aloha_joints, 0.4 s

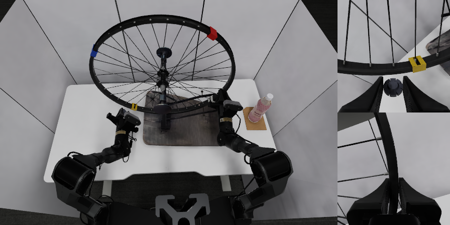R joints 18 96 -39 23 -62 3, 446 -251 288, 99 -6 13, -2 -96 -29, 13. L joints -30 95 -35 -44 -51 71, 412 206 194, 97 5 -25, -15 -69 -71, 28. Camera -81 11 1035, 50 -2 -87, -4 -100 0
[-0.530, 1.660, -0.609, -0.760, -0.883, 1.234, 0.28, 0.307, 1.683, -0.673, 0.404, -1.087, 0.045, 0.13]

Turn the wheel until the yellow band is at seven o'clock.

[-0.592, 1.898, -0.785, -0.882, -1.132, 1.172, 0.00, 0.304, 1.691, -0.684, 0.393, -1.091, 0.053, 0.08]
